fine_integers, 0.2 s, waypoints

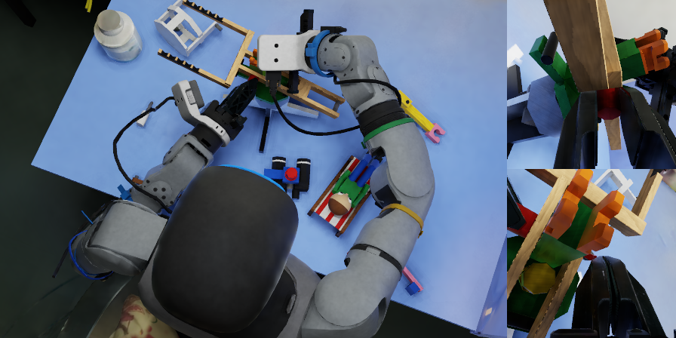R 353 85 160, 10 73 -67, 83 31 46, 0. L 286 90 160, 96 -26 -11, 0 -40 91, 15. Camera -14 -32 1008, 20 8 -98, 36 -93 0
35295,8473,15955,-12929,-22843,-10805,0,28622,9005,16048,16656,8111,12530,1484

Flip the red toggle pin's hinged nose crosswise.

35683,8473,15885,-12933,-22838,-10808,7,28616,8982,16051,16656,8110,12530,0
